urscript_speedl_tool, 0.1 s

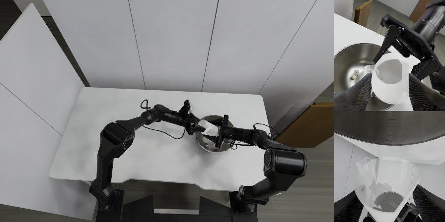R 174 862 434, -81 42 40, -37 16 -91, 67. L 143 844 444, 90 42 -8, 10 -38 -92, 50. Camera 1044, -2 85 53, 100 3 0

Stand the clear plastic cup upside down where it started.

speedl(in_tool([0.000, 0.000, 0.000, 0.00, 0.00, 0.00]), a=5) # right
rq_move(12) # right
speedl(in_tool([-0.005, -0.017, 0.005, 0.11, -0.03, 0.01]), a=5) # left
rq_move(141) # left
